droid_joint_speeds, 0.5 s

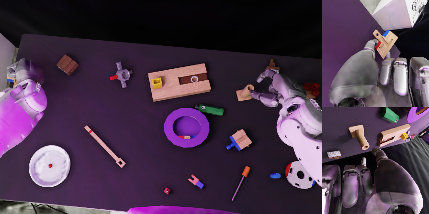R joints 58 -54 22 86 -83 -1 -28, 560 -222 111, 23 44 -87, -88 48 1, 35, tips -48 -74 199, -45 -117 200, -24 -78 97, -4 -79 90, 16 -86 80. L joints 87 -52 -40 57 -124 3 -22, 533 570 44, 12 76 -64, 99 -5 13, 47, tips -48 73 197, -48 132 197, -24 82 99, -5 83 92, 16 87 82. Camera 238 50 953, 26 3 -97, 11 -99 0

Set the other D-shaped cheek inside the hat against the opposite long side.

[0.00, 0.00, 0.00, 0.00, 0.00, 0.00, 0.00, 0.61, 0.000, 0.000, 0.000, 0.000, 0.000, 0.000, 0.000, 0.000, 0.000, 0.000, 0.000, 0.000, 0.000, 0.000, 0.000, 0.09, -0.06, -0.01, 0.10, -0.03, 0.05, 0.02, 1.00, 0.000, 0.000, 0.000, 0.000, 0.000, 0.000, 0.000, 0.000, 0.000, 0.000, 0.000, 0.000, 0.000, 0.000, 0.000]
